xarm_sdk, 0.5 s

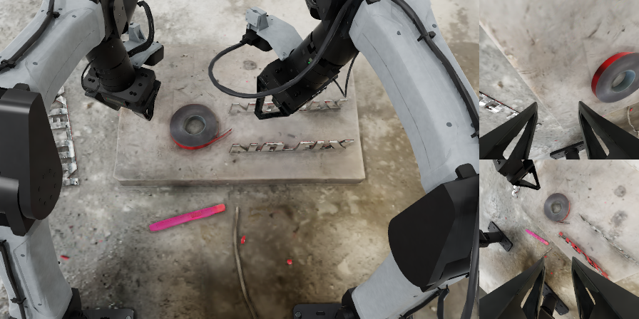R 306 -83 164, -5 40 -92, 65 -68 -33, 40. L 368 144 37, -8 -9 -99, -39 -92 11, 61. Camera 2 2 700, 37 -6 -93, -2 -100 6
right.set_servo_cartesian([305.8, -82.6, 163.6, -160.1, -13.0, 39.3])
right.set_gripper_position(350)
left.set_servo_cartesian([368.5, 144.5, 37.0, 173.4, 2.0, -23.0])
left.set_gripper_position(529)

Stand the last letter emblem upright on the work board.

right.set_servo_cartesian([307.2, -73.6, 161.2, -159.0, -13.4, 39.4])
right.set_gripper_position(347)
left.set_servo_cartesian([376.5, 273.7, 43.2, 180.1, 0.4, 12.1])
left.set_gripper_position(534)
